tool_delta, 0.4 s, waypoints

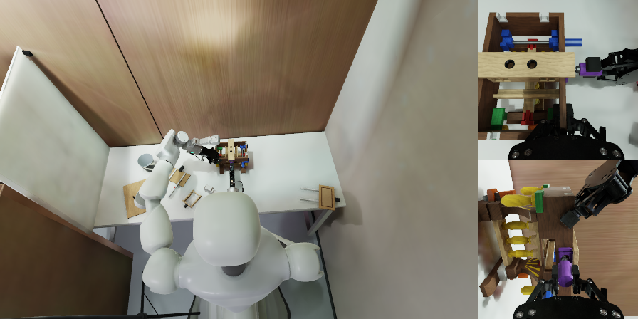R -68 1158 665, -4 0 100, 1 -100 0, 17. L -133 1149 709, 71 71 3, 4 0 -100, 8. Camera 1298, -2 85 52, 100 3 0

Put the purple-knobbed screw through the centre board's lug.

R501501506500500501483 L500500500500500500492
